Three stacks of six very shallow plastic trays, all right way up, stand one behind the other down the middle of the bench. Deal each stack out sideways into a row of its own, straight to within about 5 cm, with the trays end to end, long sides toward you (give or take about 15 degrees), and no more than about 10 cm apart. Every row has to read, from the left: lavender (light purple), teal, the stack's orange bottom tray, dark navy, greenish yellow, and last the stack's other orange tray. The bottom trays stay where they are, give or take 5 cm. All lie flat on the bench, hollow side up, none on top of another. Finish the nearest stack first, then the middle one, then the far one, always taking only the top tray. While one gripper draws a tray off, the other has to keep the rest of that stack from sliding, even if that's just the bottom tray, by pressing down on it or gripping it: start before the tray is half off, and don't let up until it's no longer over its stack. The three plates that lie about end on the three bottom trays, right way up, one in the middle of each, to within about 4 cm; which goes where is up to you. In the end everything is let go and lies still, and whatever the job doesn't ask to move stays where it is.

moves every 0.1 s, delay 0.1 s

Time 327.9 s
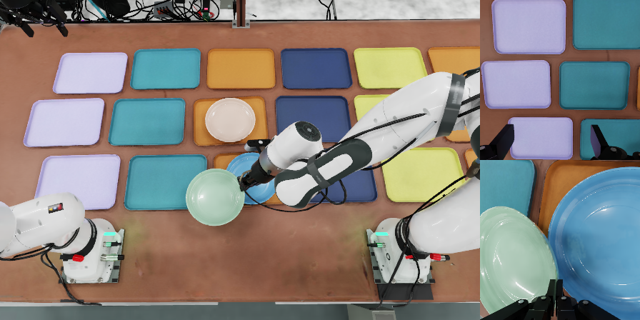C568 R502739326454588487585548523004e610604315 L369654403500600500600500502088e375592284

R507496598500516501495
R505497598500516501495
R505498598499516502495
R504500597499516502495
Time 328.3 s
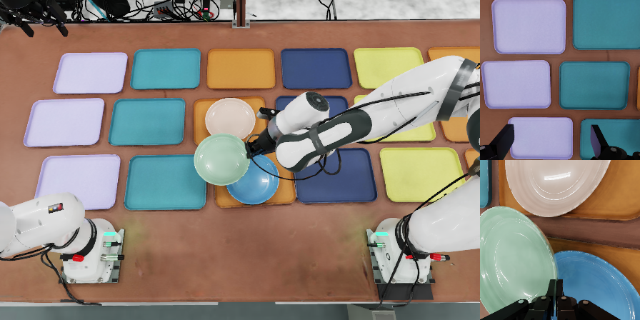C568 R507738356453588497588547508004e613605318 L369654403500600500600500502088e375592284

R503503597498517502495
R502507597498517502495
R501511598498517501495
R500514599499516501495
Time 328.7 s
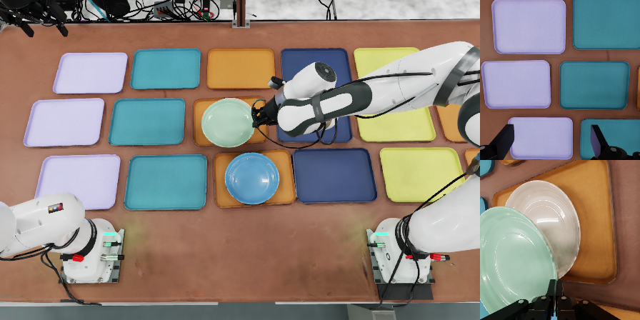C568 R512735381452588506587548492004e614607322 L369654403500600500600500502088e375592284

R501516601499516500495
R501517603499516500495
R503520604499516500495
R504522605499516500495
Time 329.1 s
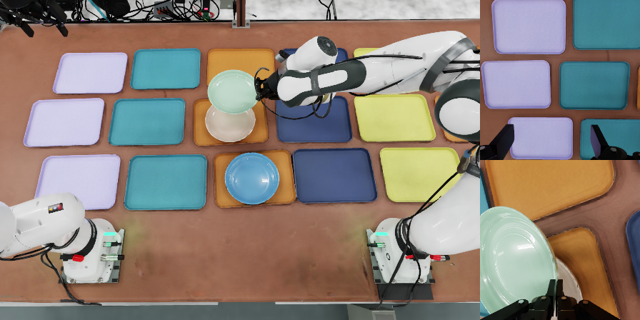C568 R516734410453587514584549475004e612614330 L369654403500600500600500502088e375592284

R504532601500515499495
R504541596500514499495
R501545576501511498495
R499547558501507498495
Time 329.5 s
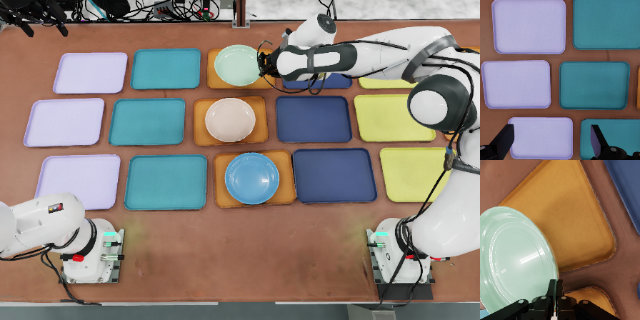C568 R519736437455587521577549460004e608624338 L369654403500600500600500502088e375592284

R496541536501503498495
R496533522
R498529513501500497495
R500528510501499496495e488522507
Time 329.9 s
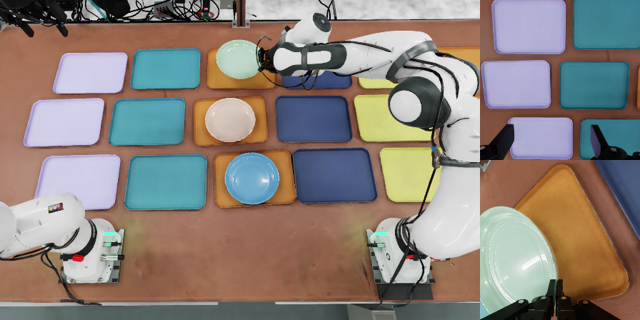C568 R519742446455586523574550456004e606634344 L369654403500600500600500502088e375592284

R501530508501499496495
R501533507501499496495
R500533507501499497495
R501531508501499497495
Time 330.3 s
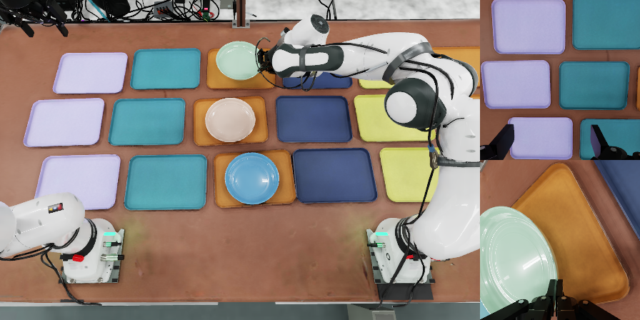C568 R518745446456587522575549456004e604635345 L369654403500600500600500502088e375592284

R501528509502499498495
R501524509502499498495
R501522509502499498514
R501521509502499498512
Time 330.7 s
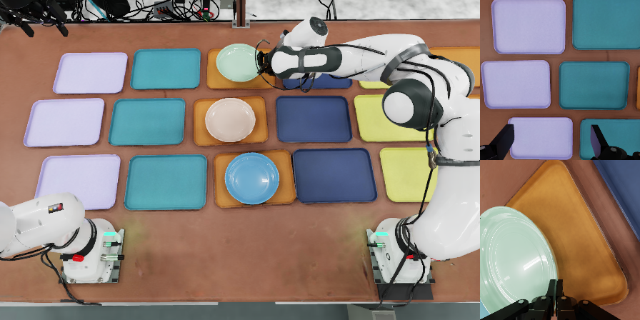C568 R518747446456587522575549456004e604637345 L369654403500600500600500502088e375592284

R501521509502499498512
R501521508502499497500
R501521507502499497500
R500517505502499498500
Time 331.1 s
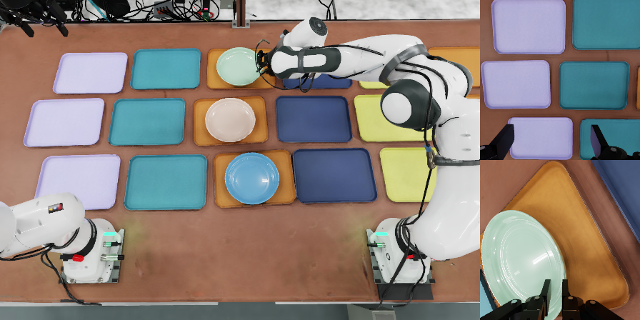C568 R519750448457587523575548456016e603639346 L369654403500600500600500502088e375592284

R500511503
R501504502
R502498501
R502495500
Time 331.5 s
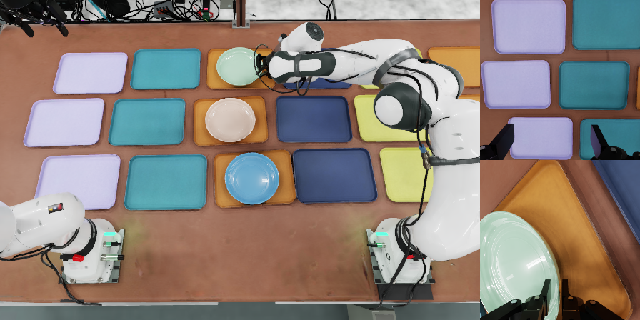C568 R518754449458587524576548457016e602642347 L369654403500600500600500502088e375592284

R502495499
R502497498
R502498497
R502498497
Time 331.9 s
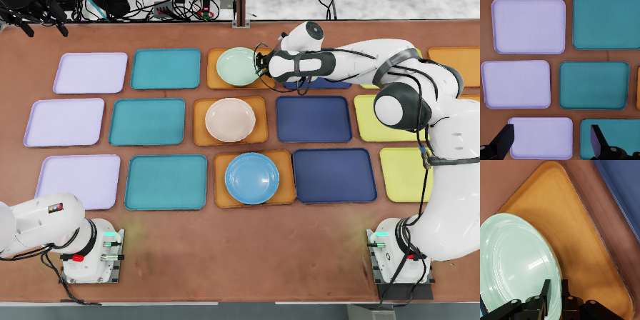C568 R518753449458587524576549457016e602641347 L369654403500600500600500502088e375592284

R503498497
R506490495
R510483493
R514475490499500500505
R518471486499500499505
R516475484498499499505
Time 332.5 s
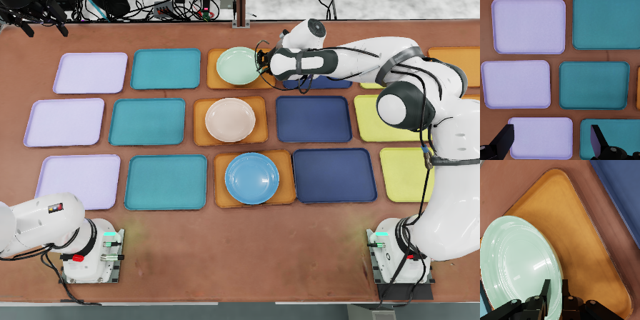C568 R520749450458587525576549457019e603639346 L369654403500600500600500502088e375592284

R514482483
R522478479497497498540
R532471475496495497540
R554448467495493494540
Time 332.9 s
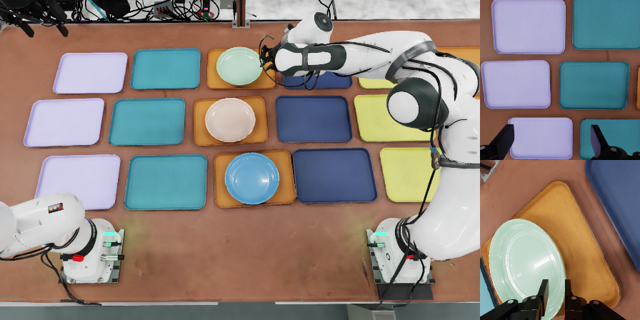C568 R524742449459587526577549459029e606631342 L369654403500600500600500502088e375592284

R573426459494490491540
R589408451494488489539
R597399445494487487526
R599398441495487487513
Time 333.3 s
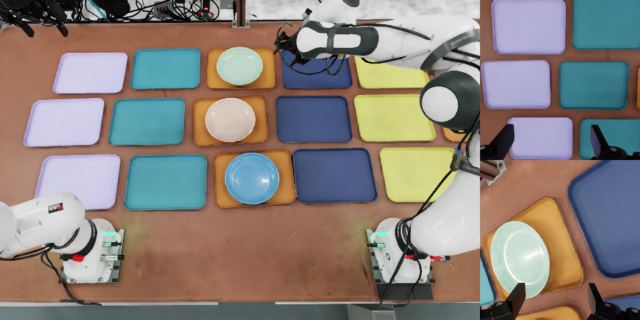C568 R547717442465592518586539466088e617614330 L369654403500600500600500502088e375592284

R598402440495488487500
R595406442495488487500
R594408446496487487500
R592410450496487487500
